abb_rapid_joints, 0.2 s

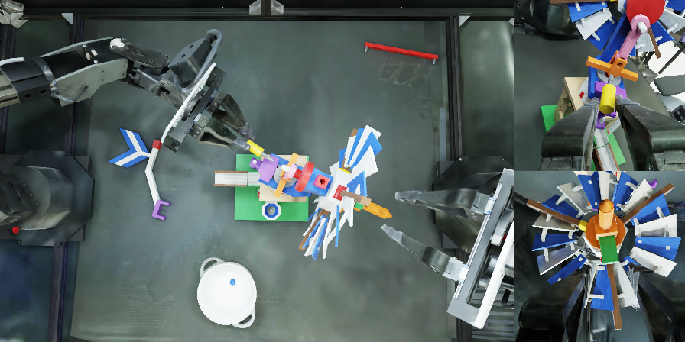R joints 26 -35 27 141 -69 57, -12 -160 325, 31 68 -67, -91 42 1, 32. L joints 38 6 30 -91 64 95, 95 24 205, -49 -84 -24, -82 36 44, 14. Camera 2 -4 694, 9 2 -100, 1 -100 -2
T_ROB_R: MoveAbsJ [26.5,-35.1,26.9,141.4,-69.0,57.4], vmax, fine, tool0;
T_ROB_R: g_MoveTo 32.1;
T_ROB_L: MoveAbsJ [38.0,5.7,29.5,-91.1,63.6,95.3], vmax, fine, tool0;
T_ROB_L: g_MoveTo 14.0;

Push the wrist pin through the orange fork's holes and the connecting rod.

T_ROB_R: g_MoveTo 32.5;
T_ROB_L: MoveAbsJ [37.4,3.4,32.3,-92.4,63.8,93.2], vmax, fine, tool0;
T_ROB_L: g_MoveTo 0.0;
